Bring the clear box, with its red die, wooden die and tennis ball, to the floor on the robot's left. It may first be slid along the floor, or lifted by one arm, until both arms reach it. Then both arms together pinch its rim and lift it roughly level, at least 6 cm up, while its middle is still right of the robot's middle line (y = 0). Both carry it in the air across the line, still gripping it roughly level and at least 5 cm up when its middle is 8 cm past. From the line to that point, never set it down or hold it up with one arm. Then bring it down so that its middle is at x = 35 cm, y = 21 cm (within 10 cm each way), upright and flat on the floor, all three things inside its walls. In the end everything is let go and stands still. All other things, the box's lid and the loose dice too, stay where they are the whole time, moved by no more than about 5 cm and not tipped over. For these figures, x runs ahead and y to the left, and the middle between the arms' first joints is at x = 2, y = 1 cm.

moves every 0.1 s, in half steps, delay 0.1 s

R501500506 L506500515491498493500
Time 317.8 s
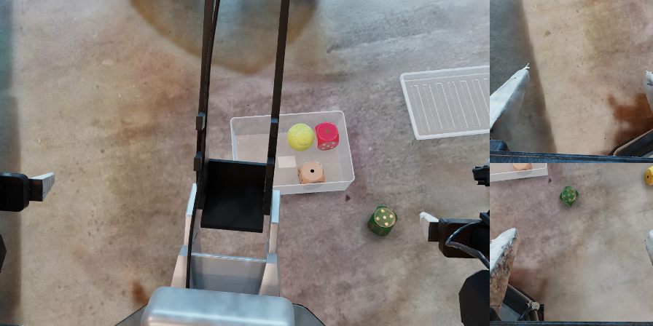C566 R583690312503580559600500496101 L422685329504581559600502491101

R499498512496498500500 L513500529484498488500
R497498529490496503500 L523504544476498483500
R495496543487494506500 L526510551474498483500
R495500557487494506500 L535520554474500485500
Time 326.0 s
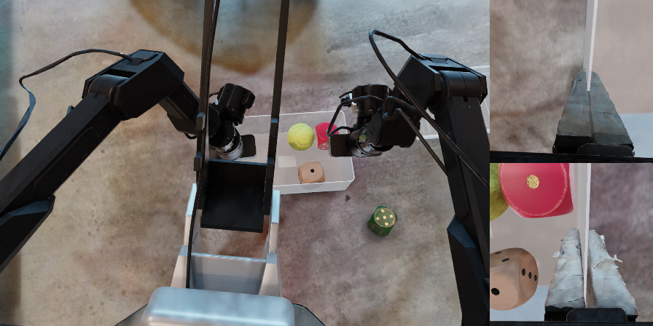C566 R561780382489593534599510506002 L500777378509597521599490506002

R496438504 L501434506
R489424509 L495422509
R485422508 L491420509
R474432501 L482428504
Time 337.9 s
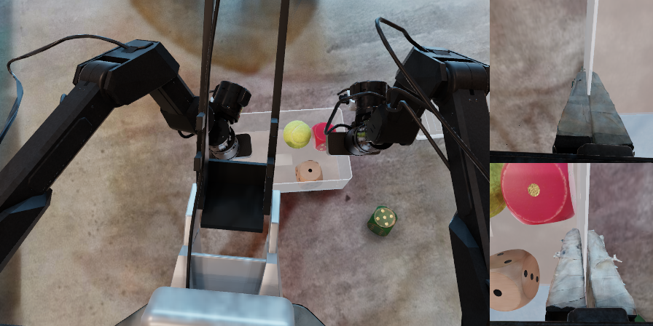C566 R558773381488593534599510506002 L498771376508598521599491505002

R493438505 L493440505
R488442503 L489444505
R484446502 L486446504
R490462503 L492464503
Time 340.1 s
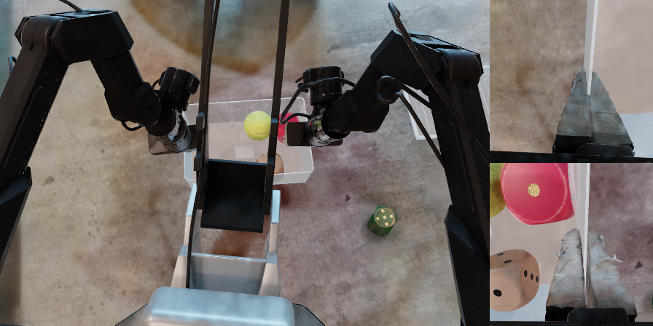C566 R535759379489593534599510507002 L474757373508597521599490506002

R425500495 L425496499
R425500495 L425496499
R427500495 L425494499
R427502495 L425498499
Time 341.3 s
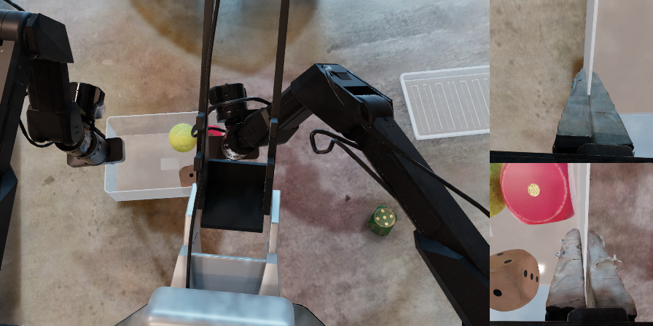C566 R495766375488593534599511507002 L435764370508598521599491506002

R472540501 L470538502
R482538498 L480536502
R490534501 L488532501
R495528505 L493526505
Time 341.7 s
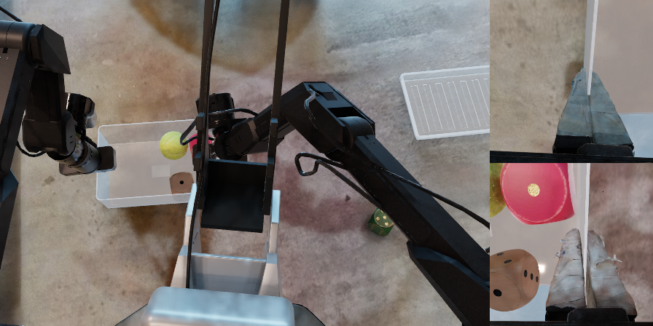C566 R490774374488593534599510507002 L429771369507598520599491507002

R496518504 L496516504
R500516504 L499514506
R503516506 L501514506
R502518504 L503516506
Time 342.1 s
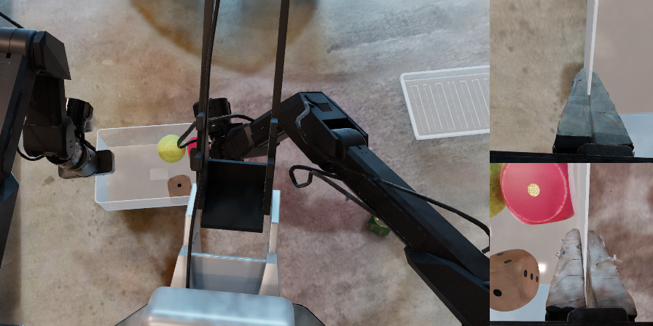C566 R488777374488593534599510507002 L428775369507598520599491507002

R502514504 L502510504
R502512504 L503510506
R505514505 L503512506
R505512505 L505510505
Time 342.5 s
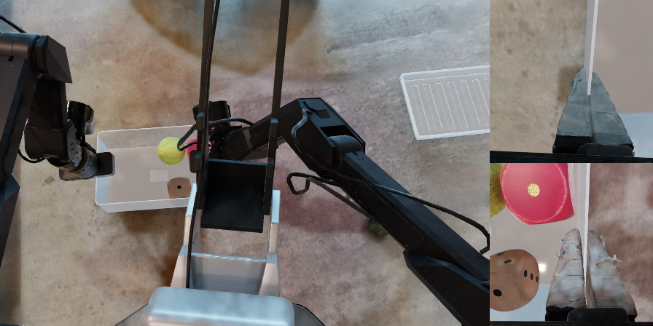C566 R488780374488593534599510507002 L428778369507598520599492507002

R504508504 L504504504
R500500500 L500500500500500500499
hold
hold
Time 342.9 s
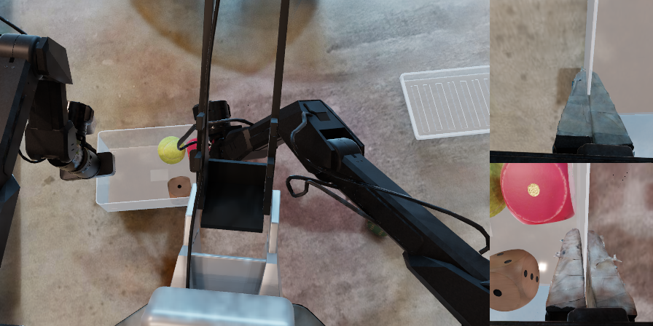C566 R488780375488593534599510508002 L428778370507598521599491507002

hold
R502502502500500500519 L502502502500500500519
R502502502500500500519 L500500502500500500519
R502502498500500500514 L500500502500500500514
hold
R500502496
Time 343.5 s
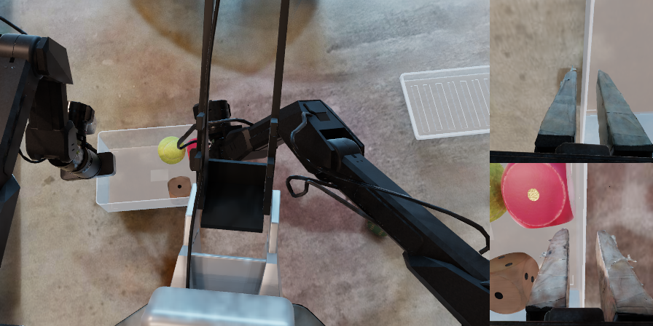C566 R488780376488593536599510506019 L428778369507598521599491506019

R499504494
R500504496
R502484496498498500512 L496482500500500500512
R504464496498498500512 L494462501500500500512
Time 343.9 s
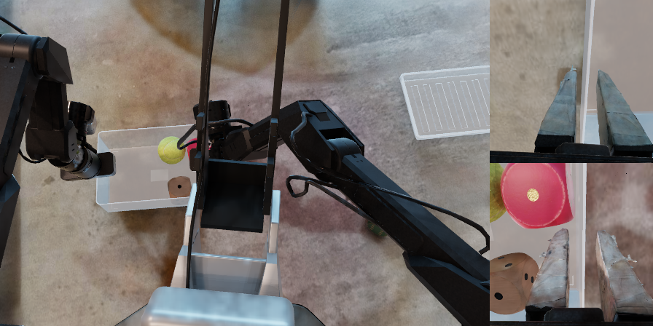C566 R488780376489593536599510506022 L428778369507598521599491506022

R506436497498498500540 L492434501502500500540
R502416502498498502540 L490418499500500500540
R502410500498496502540 L488414497500500500540
R506414497500496502539 L488416501500500500538
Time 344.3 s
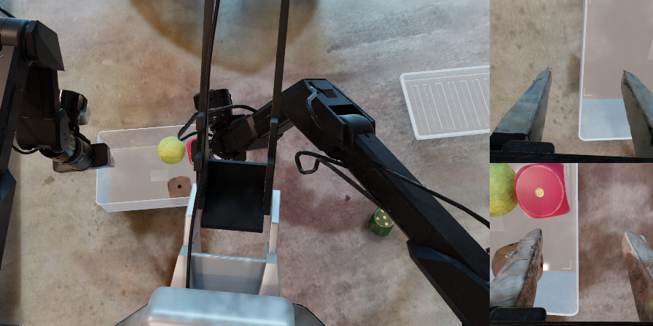C566 R490768376489593535599509506068 L427766370508597521599491507068

R505438493498498500526 L490438497500500500526
R503458492498498500511 L494454497500500500511
R499482494 L496478496
R500500500500500500500 L500500500
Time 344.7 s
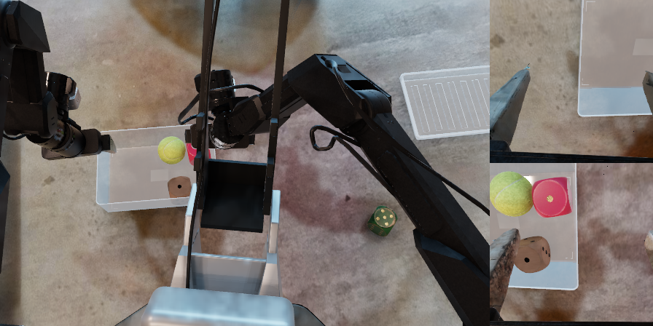C566 R491756377489592537599510505100 L426755371508597523599491507100

R500500500 L500500500
R500502496
hold
R500502496
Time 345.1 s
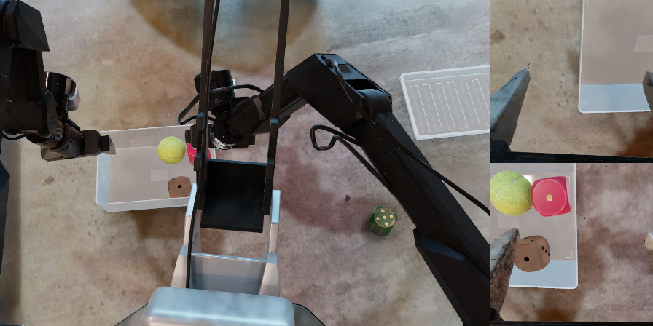C566 R491756377489592537599510505100 L426755370508597521599491507100

R499502494
R500502496
R500502496
R500502496
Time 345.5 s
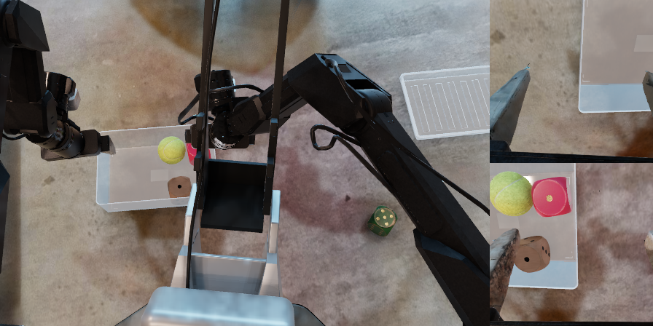C566 R491756377489592537599510505100 L426755370508597521599491507100

R499502494
R500502496
R499502494
R499502494
